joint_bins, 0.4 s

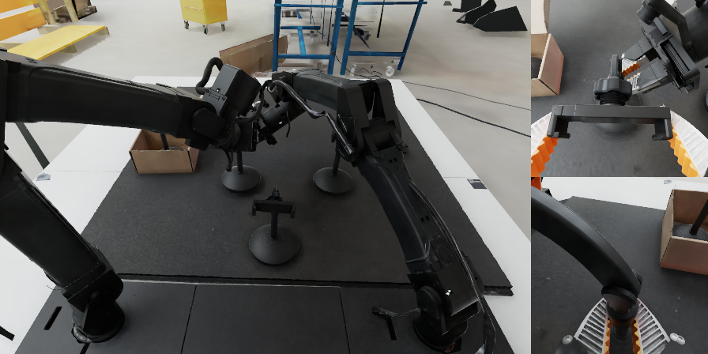R joints 30 150 138 -66 -57 -74, 424 81 135, -26 82 -52, 96 29 -2, 16. L joints -41 84 56 -16 -33 -27, 352 85 205, 81 0 -59, -2 -100 -2, 73. Camera -207 -4 561, 76 2 -65, 2 -100 0

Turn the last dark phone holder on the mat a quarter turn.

129 90 55 208 139 179 27 143 115 116 141 163 161 163
